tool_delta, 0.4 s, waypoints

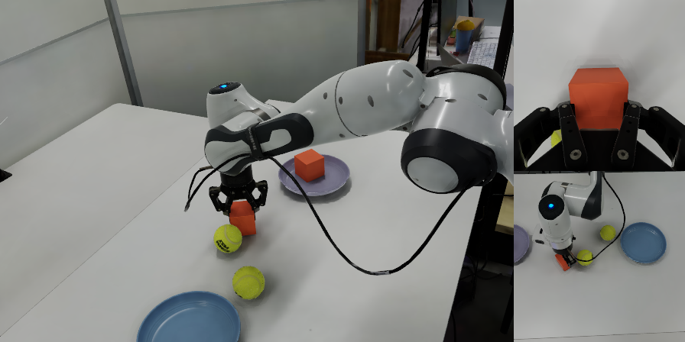R -102 721 901, 0 100 0, 100 0 7, 54. Camera 760, -5 55 84, 100 9 0

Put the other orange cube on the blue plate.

R484498417499499500460
